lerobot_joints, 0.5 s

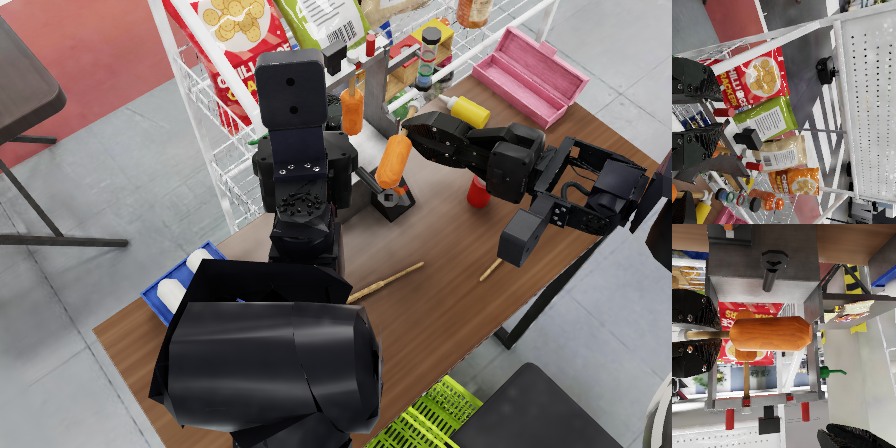R joints -11 -41 63 -125 59 53 3, 476 -68 185, 94 29 -17, 18 -1 98, 8. L joints -17 32 -10 -135 54 64 8, 518 69 308, 74 -56 -37, -60 -80 0, 24. Camera 178 310 774, 38 -31 -87, -65 -76 -1
{"right_j1.pos": -11.4, "right_j2.pos": -40.7, "right_j3.pos": 63.2, "right_j4.pos": -124.5, "right_j5.pos": 58.9, "right_j6.pos": 53.2, "right_j7.pos": 3.3, "right_grip.pos": 9, "left_j1.pos": -16.8, "left_j2.pos": 32.5, "left_j3.pos": -9.9, "left_j4.pos": -134.9, "left_j5.pos": 54.0, "left_j6.pos": 64.2, "left_j7.pos": 8.4, "left_grip.pos": 25}

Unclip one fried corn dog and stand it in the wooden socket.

{"right_j1.pos": 9.9, "right_j2.pos": -41.9, "right_j3.pos": 25.8, "right_j4.pos": -135.4, "right_j5.pos": 9.0, "right_j6.pos": 42.0, "right_j7.pos": -4.4, "right_grip.pos": 0, "left_j1.pos": -16.8, "left_j2.pos": 32.5, "left_j3.pos": -9.9, "left_j4.pos": -134.9, "left_j5.pos": 54.0, "left_j6.pos": 64.2, "left_j7.pos": 8.4, "left_grip.pos": 26}
